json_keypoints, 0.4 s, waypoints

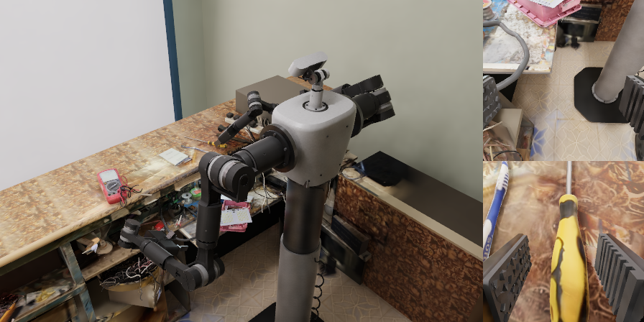R 546 22 375, 62 28 -73, 42 -91 0, 42. L 326 420 115, 2 -83 -55, -100 -3 0, 79. Camera -866 1068 1458, 63 -53 -56, -64 -77 0
{"right": {"points": [471.9, -12.0, 462.5, 533.6, 50.0, 374.8, 559.2, -6.0, 374.9]}, "left": {"points": [323.3, 520.2, 181.1, 277.0, 418.9, 114.6, 375.5, 421.8, 114.6]}}

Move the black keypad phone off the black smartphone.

{"right": {"points": [388.7, 0.7, 464.3, 459.9, 55.5, 375.9, 487.9, -15.3, 388.3]}, "left": {"points": [324.7, 522.0, 181.8, 278.3, 420.7, 115.4, 376.7, 423.7, 115.1]}}
